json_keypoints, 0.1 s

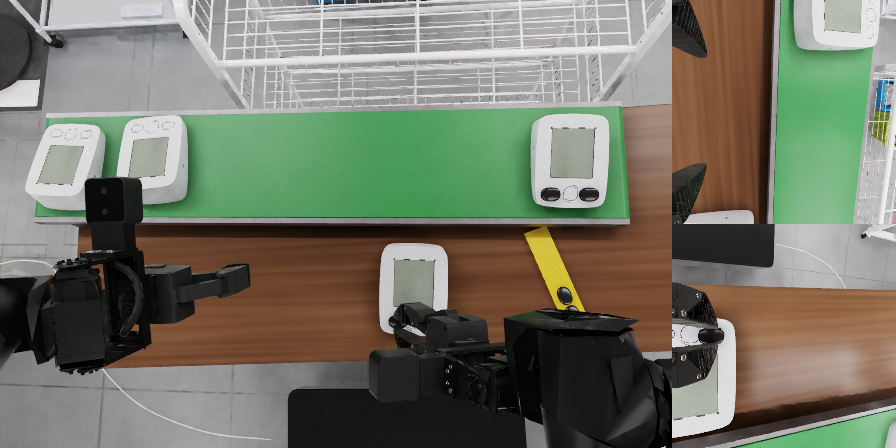R 321 -5 92, 24 46 -85, 97 -5 25, 15. L 400 234 179, 30 -18 -94, -4 -98 17, 98. Camera 309 -12 905, 19 11 -98, -2 -99 -12
{"right": {"points": [292.4, -59.9, 194.4, 304.4, -3.9, 87.6, 338.3, -5.7, 96.2]}, "left": {"points": [364.1, 255.3, 290.9, 397.9, 176.0, 188.8, 403.1, 291.8, 168.4]}}

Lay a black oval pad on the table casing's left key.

{"right": {"points": [291.6, -57.3, 191.9, 306.1, -2.4, 85.0, 337.2, -4.2, 93.1]}, "left": {"points": [364.1, 255.2, 290.9, 397.9, 176.0, 188.8, 403.0, 291.9, 168.4]}}
